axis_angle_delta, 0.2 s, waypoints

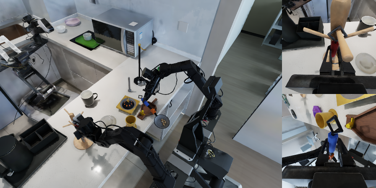R 370 8 148, 3 70 -71, -11 -71 -70, 20. L 529 407 196, 92 -1 -39, -3 -100 -5, 16. Camera -49 611 996, 41 -55 -73, -80 -60 1

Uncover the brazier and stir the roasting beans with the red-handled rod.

right position: 0.0 0.0 0.0; gripper: 0.0
left position: 0.0 0.0 0.0; gripper: 0.0
